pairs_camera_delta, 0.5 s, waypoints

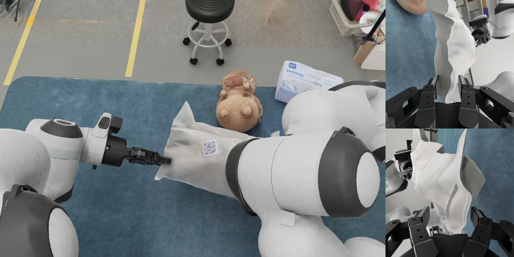R 227 101 871, -93 26 25, 33 38 86, 63. L -77 87 852, 93 23 29, 33 -17 -93, 30. Camera 1009, 0 -44 -90

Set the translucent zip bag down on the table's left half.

R: position x=+1 y=-1 z=+1 rotation rx=-0.3 ry=+0.6 rz=+1.0 grip=+22 | L: position x=-1 y=-1 z=+0 rotation rx=+0.2 ry=+0.2 rz=-0.6 grip=-30
